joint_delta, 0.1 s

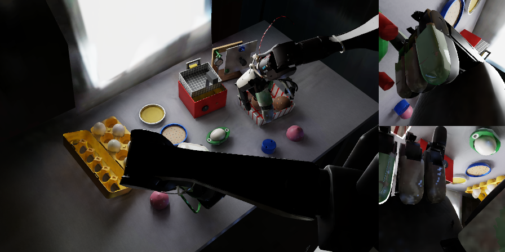R joints -8 -71 49 -41 -69 8, 349 -83 108, -37 43 -83, -89 10 45, 89, tips 30 129 79, 36 12 87, 23 72 13, 39 70 2, 56 70 -11. L joints 67 -56 35 -45 -59 120, 305 197 16, -7 -16 -98, 93 -38 0, 48, tips 23 -110 78, 21 -35 81, 15 -74 14, 32 -74 2, 48 -75 -9. Camera -154 505 959, 52 -34 -78, -55 -84 0

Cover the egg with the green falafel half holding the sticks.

R500500500500500500506t500499500i500501500 L482546467491524503452t500500500
